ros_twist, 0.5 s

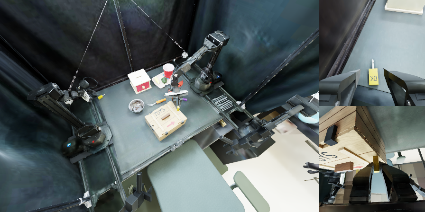R -122 -112 115, -57 19 -80, -33 -94 1, 11. L 340 362 58, 21 -72 -66, -97 -26 -3, 40. Camera -434 216 837, 45 -26 -85, -50 -87 0

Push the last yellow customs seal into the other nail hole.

right_twist: {linear: {x: -0.002, y: 0.014, z: 0.018}, angular: {x: 0.05, y: 0.04, z: -0.01}}
right_gripper: {position: 0.032}
left_twist: {linear: {x: 0.000, y: -0.002, z: -0.043}, angular: {x: -0.03, y: 0.02, z: 0.01}}
left_gripper: {position: 0.040}
